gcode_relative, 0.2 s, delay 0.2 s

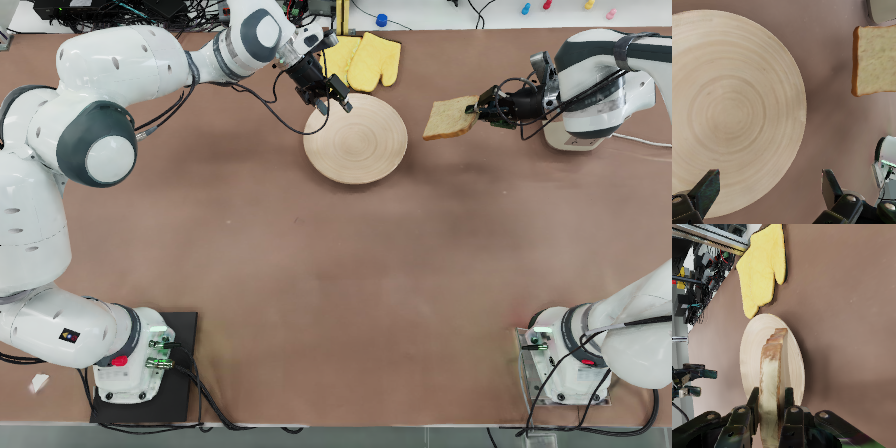R 504 -306 220, 30 69 -66, -18 -64 -75, 21. L 540 22 179, -32 -56 -76, -37 -67 65, 85. Camera -83 13 1041, 35 2 -94, 0 -100 -2

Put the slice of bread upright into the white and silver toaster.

T1 G91 G1 X7.6 Y-20.9 Z11.7 A-3.1 B1.0 C1.1 S20.0
T2 G91 G1 X0.0 Y0.0 Z0.0 A0.0 B0.0 C0.0 S85.1
